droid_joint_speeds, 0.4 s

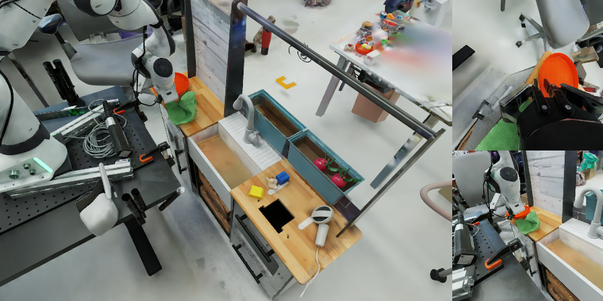R joints 13 56 13 -109 92 161 -25, 488 294 30, 6 56 -83, 69 57 44, 20. Camera 245 -728 927, 30 52 -80, 87 -50 1

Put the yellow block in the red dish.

[-0.05, -0.59, -0.18, -0.46, -0.51, -0.10, 0.50, 0.76]
